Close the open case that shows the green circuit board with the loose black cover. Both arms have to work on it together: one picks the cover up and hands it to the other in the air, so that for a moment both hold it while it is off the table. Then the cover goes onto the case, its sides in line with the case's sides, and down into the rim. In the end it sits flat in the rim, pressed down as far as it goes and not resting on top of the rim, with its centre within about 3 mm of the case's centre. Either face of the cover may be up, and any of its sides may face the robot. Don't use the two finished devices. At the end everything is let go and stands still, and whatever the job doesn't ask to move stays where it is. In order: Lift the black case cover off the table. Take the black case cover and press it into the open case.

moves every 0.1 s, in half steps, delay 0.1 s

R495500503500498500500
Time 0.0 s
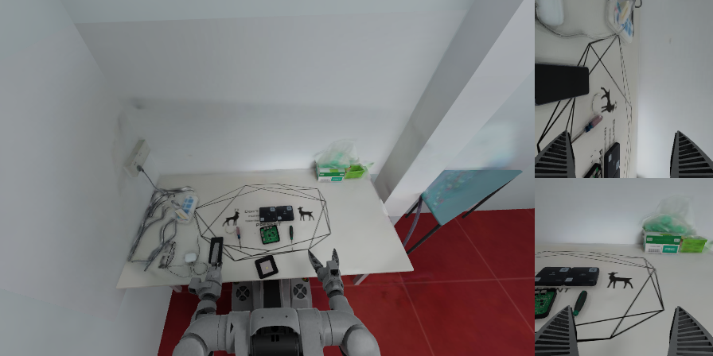C549 R562774366494540591600501506118e569731203 L432772362497538593496407537119e453732200

R489500506499494502500
R462498523496480502500
R436496537496468499500
R402488553500456494500
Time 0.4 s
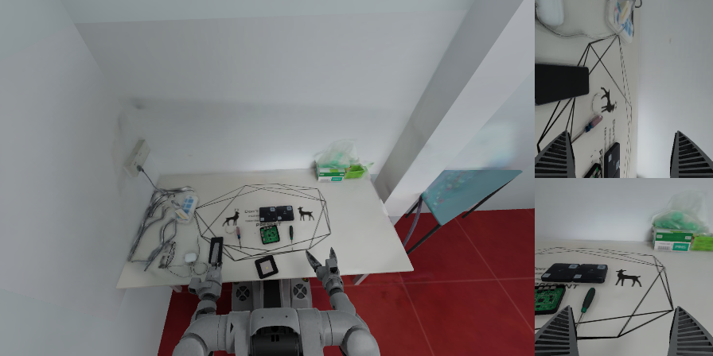C549 R556776369482543588598502518118e575738210 L432772362497538593496407537119e453732200

R380484563502450491500
R371478563509450484500
R370474562517452477500e599552651
R369478551520454470500e595530656
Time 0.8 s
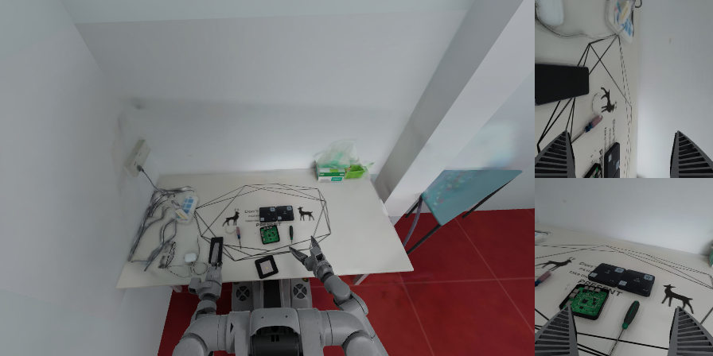C549 R533774379460543580588495547118e588752230 L432772362497538593496407537119e453732200

R377480547523458461500
R398482539525464458500
R418478537527468457500
R434484528522470459500
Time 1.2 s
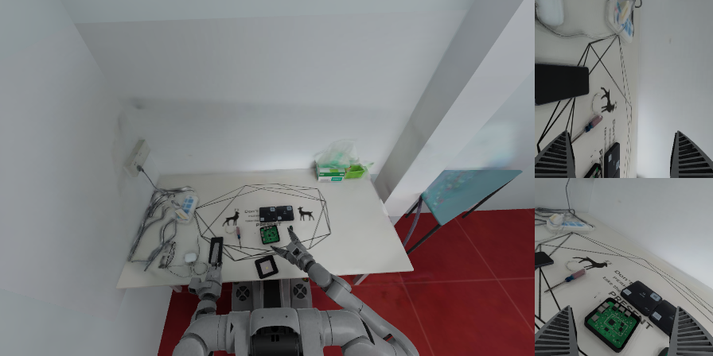C549 R507774384447546572566469568118e603756260 L432772362497538593496407537119e453732200

R448478529523472461500
R455482522521472463500
R462482520521474463500
R470484516520474464500
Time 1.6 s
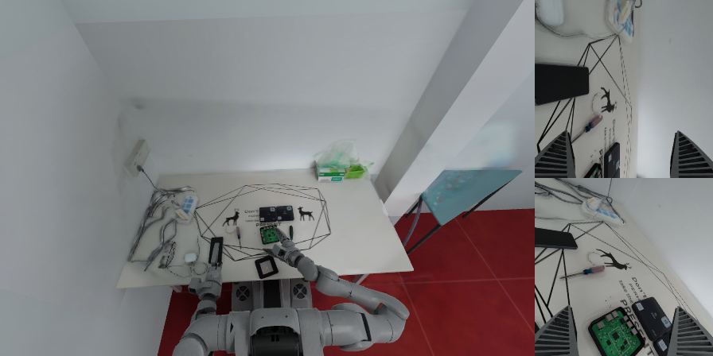C549 R493776384446554565536445576118e607751289 L432772362497538593496407537119e453732200

R473482516519474466500
R478486513517474467500
R478484513517472467500
R484490510514470465500
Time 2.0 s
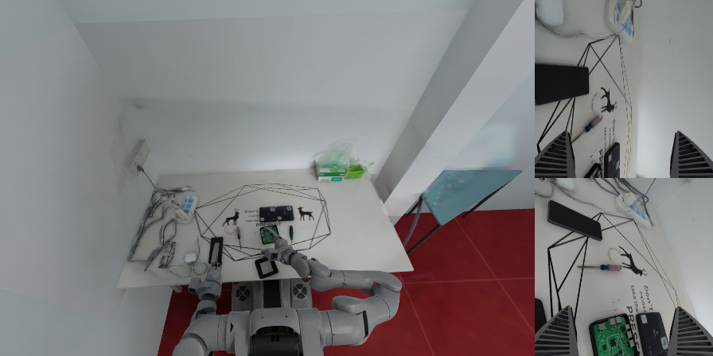C549 R487779382446562557505434575118e608742307 L432772362497538593496407537119e453732200

R487490512516468463500
R487492510516464463500
R483494504514460462500
R486498501514458459500
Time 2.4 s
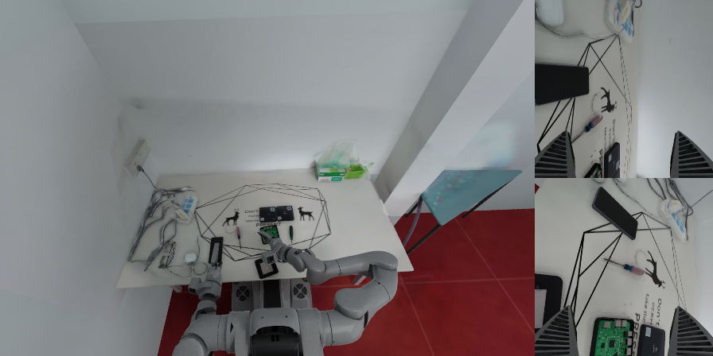C549 R485783379451573548467434568118e608727322 L432772362497538593496407537119e453732200

R487504497513454461500
R491508492510452461500
R498516487508452460500
R500520484506450460500
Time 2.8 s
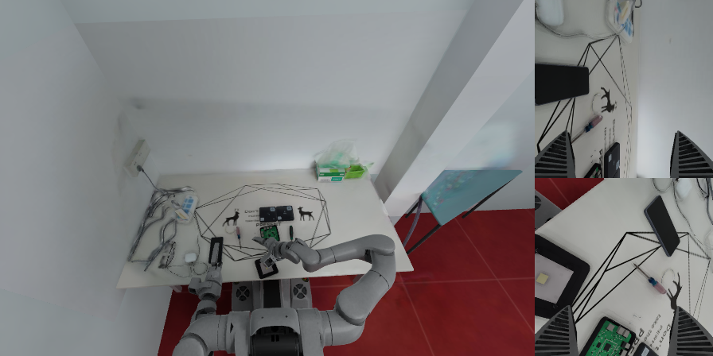C549 R484788375460584536430446547118e604714333 L432772362497538593496407537119e453732200

R501524480503448460500
R507528477500448460500
R511532472497448461500
R514536472494448461500
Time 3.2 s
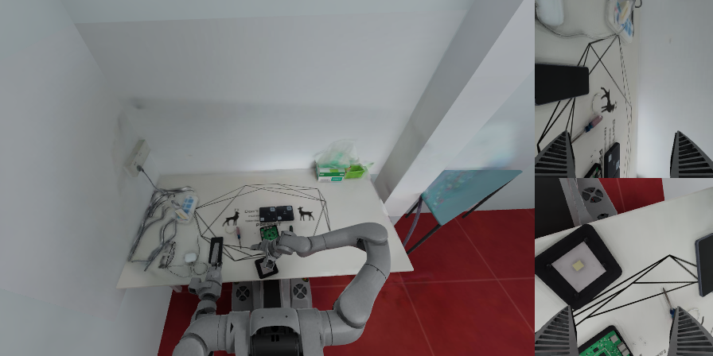C549 R486794369474594523406470517118e596705342 L432772362497538593496407537119e453732200

R515538471493448462500
R518536470492450464500e424452543
R519536469490450465500e416448539
R510520482494460474500
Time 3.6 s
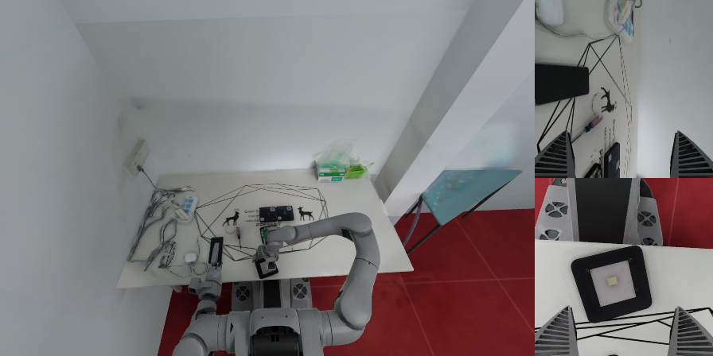C549 R490803362494599510402495483118e583699349 L432772362497538593496407537119e453732200

R509518484494470479500
R510514488495482488500
R505508494498490493500e472462508
R505504497e482462506
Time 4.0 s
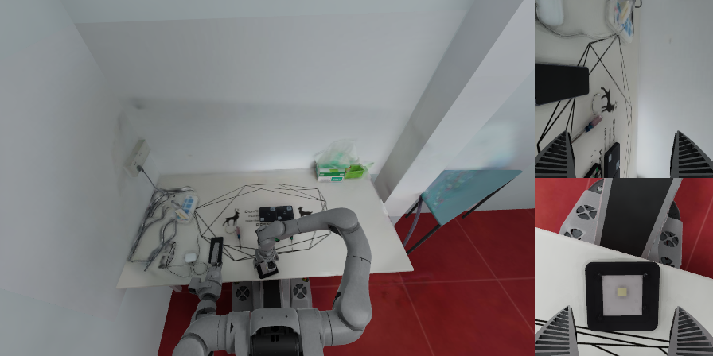C549 R491806360502600507405504469118e574696353 L432772362497538593496407537119e453732200

R496492507
R499496504
hold
hold
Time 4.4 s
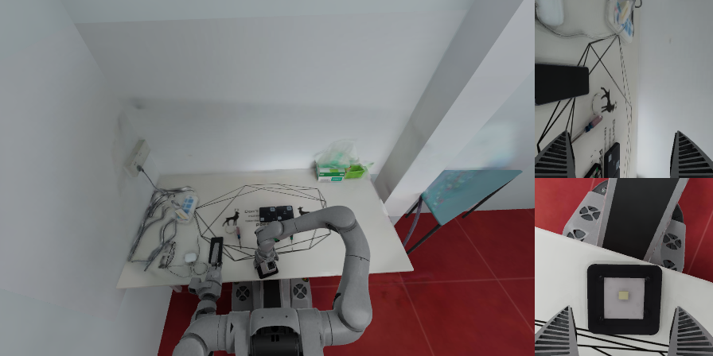C549 R491806360503600507405505468118e572692353 L432772362497538593496407537119e453732200

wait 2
R500508500
R498516499
R500530497499502502500
R500544497e487506502
R500540497e485502503
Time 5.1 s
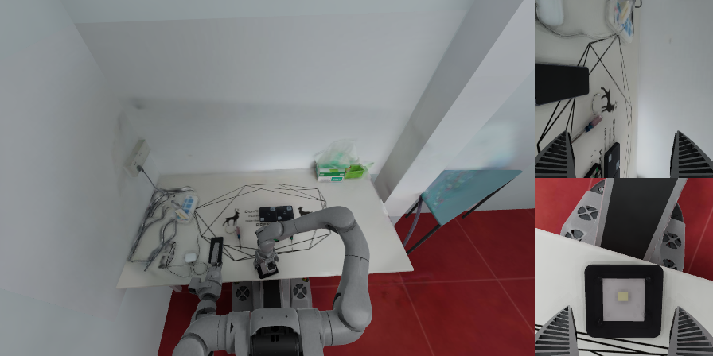C549 R492810360502600506405504469118e572693353 L432772362497538593496407537119e453732200

R496524505
R498518506
R500518500
R500512497
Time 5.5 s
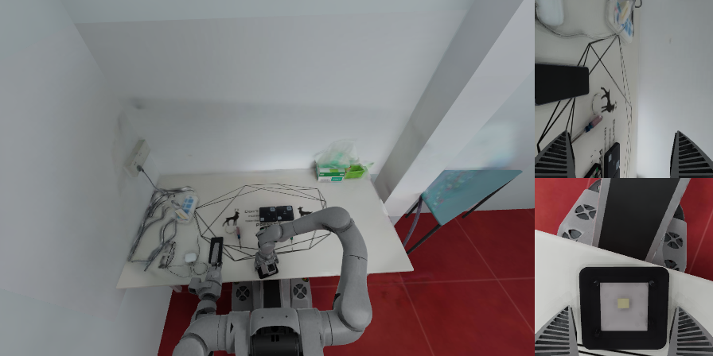C549 R491815360502600506405504470118e570693354 L432772362497538593496407537119e453732200

R500508497
R498506499501498498471
R498506499501498498471e492496501
R501504498500498500487
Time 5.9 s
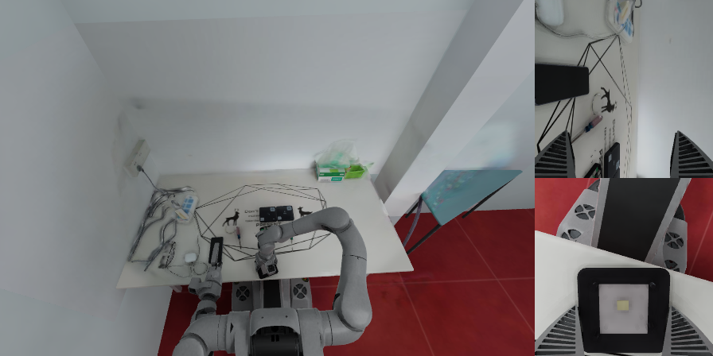C549 R491815360502600507405504469103e570694354 L432772362497538593496407537119e453732200

R503504500500500500488
R504504498500500500488
R504502498
R504502498
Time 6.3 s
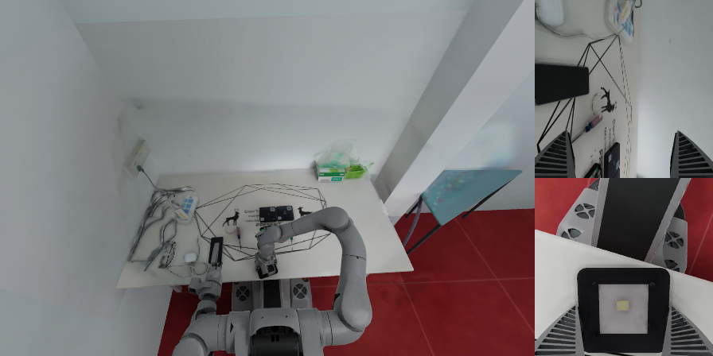C549 R491815360502600507405504469103e569693354 L432772362497538593496407537119e453732200

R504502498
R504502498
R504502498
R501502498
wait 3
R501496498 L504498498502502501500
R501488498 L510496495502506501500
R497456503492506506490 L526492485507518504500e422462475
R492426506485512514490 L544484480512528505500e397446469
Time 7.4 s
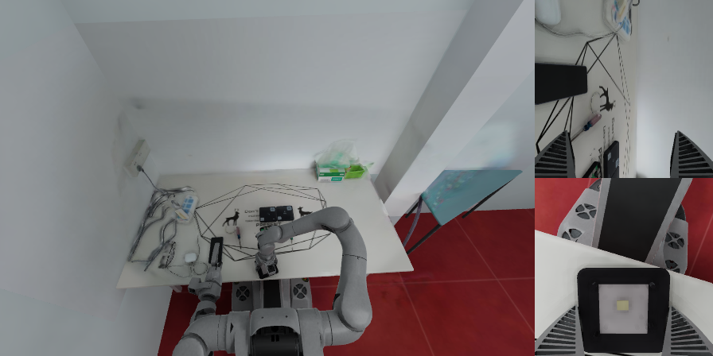C549 R492813359502600504405503470103e573692353 L434769362501533594499406534119e447730199

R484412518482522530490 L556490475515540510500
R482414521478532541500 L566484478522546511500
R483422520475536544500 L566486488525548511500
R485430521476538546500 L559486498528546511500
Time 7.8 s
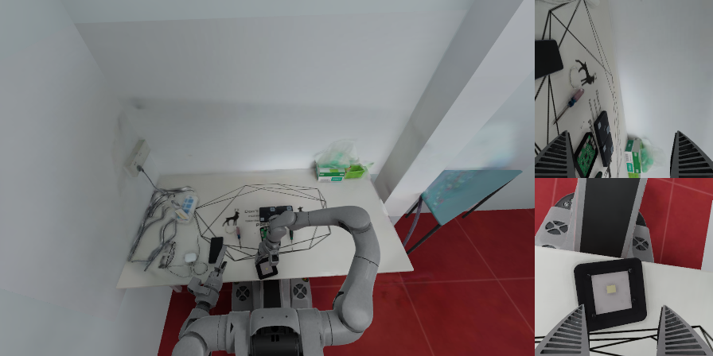C549 R489799361481598492403480487088e585689349 L443766358523522595513403520119e431723196

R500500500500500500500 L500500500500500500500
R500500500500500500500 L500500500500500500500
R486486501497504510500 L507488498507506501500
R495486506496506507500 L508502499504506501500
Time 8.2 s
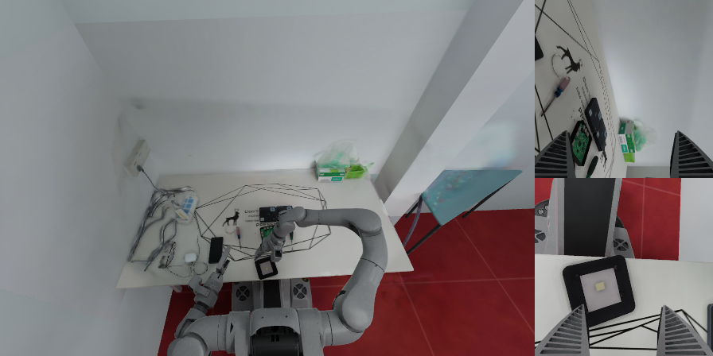C549 R488794363469594490405468498088e592691345 L447764358534516593517402511119e425725198

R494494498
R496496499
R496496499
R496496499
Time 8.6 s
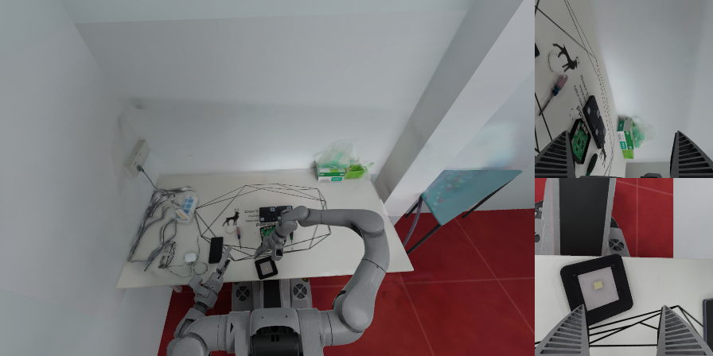C549 R487794363468594489405468498088e594691345 L447764358534515593517402510119e424725198

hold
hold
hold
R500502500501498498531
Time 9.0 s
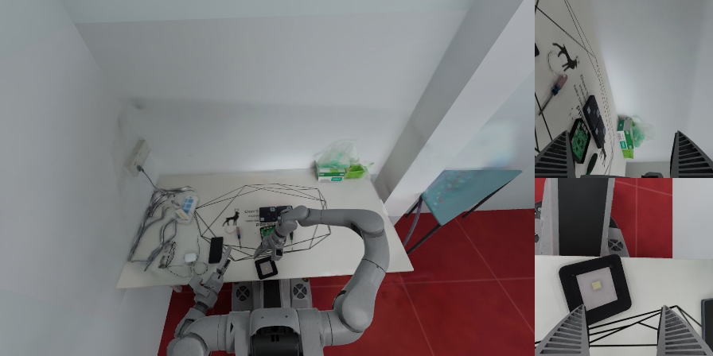C549 R487793363468594489405468498088e594691345 L447764358534515593517402510119e424725198

R501506498504498495531
R504518493510490485516
R508530491515482476500
R509538489517476467500
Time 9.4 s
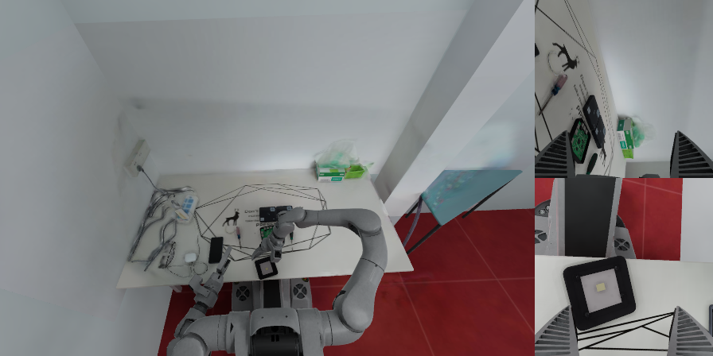C549 R488797361477597492403477491117e588690347 L447764358534515593517402510119e424725198

R512542486519474463500
R509538489515478468500
R508532494512480474500
R507520498509488484500
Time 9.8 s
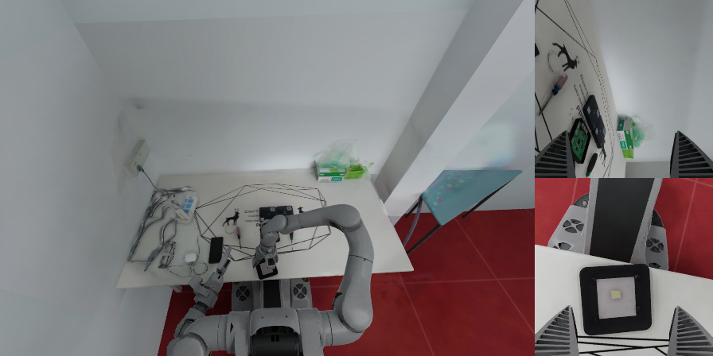C549 R490803358498600499403498476117e575688352 L447764358534515593517402510119e424725198

R504512498504494493500
R506508502
R506506505e492492501
R507506504e494490500
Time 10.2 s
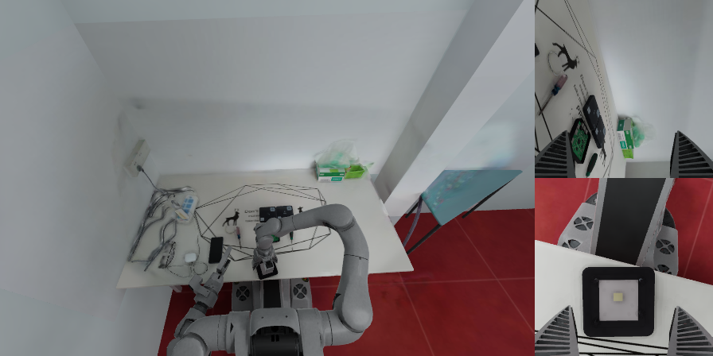C549 R490805358503600501404503472117e570688354 L447764358534515593517402510119e424725198

R502500504
hold
hold
hold
hold
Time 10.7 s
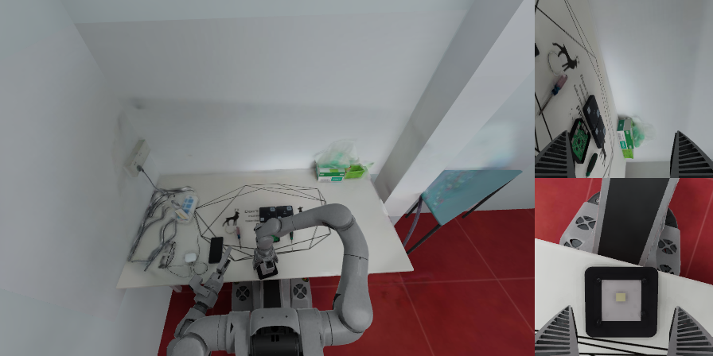C549 R491805358503600501404504472117e569687354 L447764358534515593517402510119e424725198

hold
hold
R502508501
R506516502501500498500
R505532504
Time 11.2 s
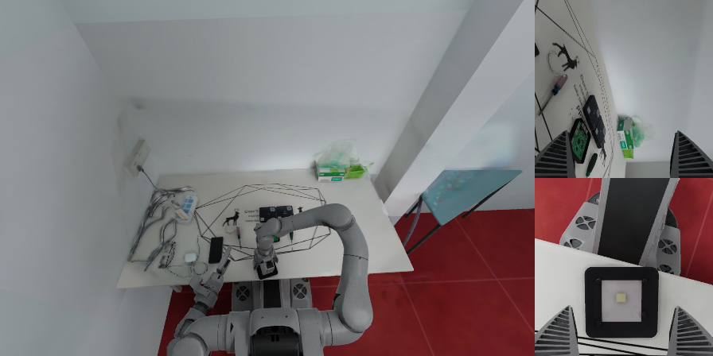C549 R491806358503600502404504472117e569687354 L447764358534515593517402510119e424725198

R503544503
R501542498
R500534497e487514502
R498524499e487508502
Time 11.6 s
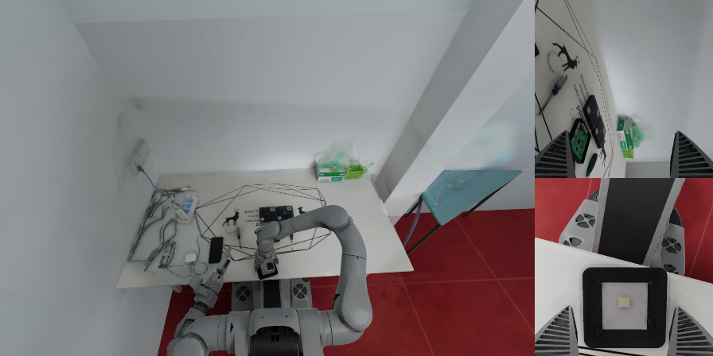C549 R492813359504600502404504472117e568690354 L447764358534515593517402510119e424725198

R500516503
R499510504
R500508500
R500506500
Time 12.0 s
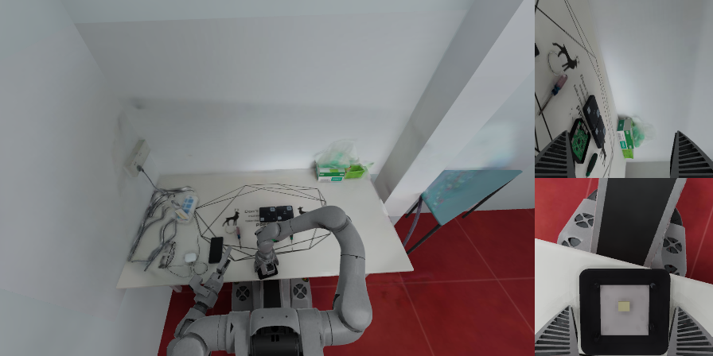C549 R492815359504600502404504472117e567691354 L447764358534515593517402510119e424725198

R500506500
R500506500
R500504500
hold
hold
